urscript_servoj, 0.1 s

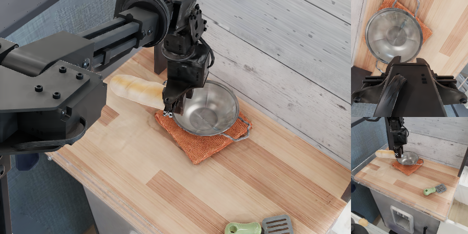R joints 17 18 10 1 60 80, 334 102 80, -1 0 -100, -90 -44 1, 25. Camera 30 -173 624, 42 39 -82, 68 -74 0
servoj([0.3023, 0.3076, 0.1810, 0.0092, 1.0477, 1.4039])
rq_move(142)

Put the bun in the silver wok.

servoj([0.1833, 0.3491, 0.1022, 0.0136, 1.0726, 1.5190])
rq_move(255)
